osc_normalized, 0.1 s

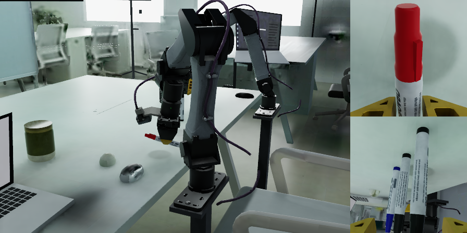R 314 -176 116, -15 70 -70, -95 -31 -11, 45. L 186 230 63, 18 -5 -98, 40 -91 12, 15. Camera -296 1189 468, 41 -87 -29, -91 -42 0

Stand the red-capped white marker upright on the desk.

[0.000, 0.000, 0.000, 0.000, 0.000, 0.000, 0.04, 0.018, -0.031, 0.040, 0.028, -0.104, -0.038, 1.00]
